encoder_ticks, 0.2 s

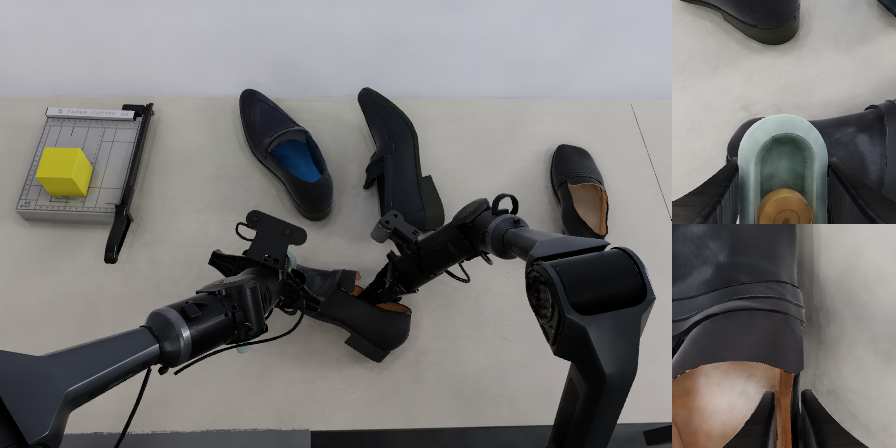R joints 12 119 -60 59 61 -77, 288 -89 41, -22 72 -66, 62 -42 -67, 13. L joints -48 95 -53 42 28 -55, 302 51 120, 55 -16 -82, -43 -90 -11, 42. Camera -11 3 859, 47 -5 -88, -4 -100 4
2183,3406,1363,2724,2746,1167,13,1499,3128,1444,2528,2372,1417,42

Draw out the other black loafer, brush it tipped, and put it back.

2183,3406,1363,2722,2743,1153,0,1535,3110,1437,2460,2401,1501,0
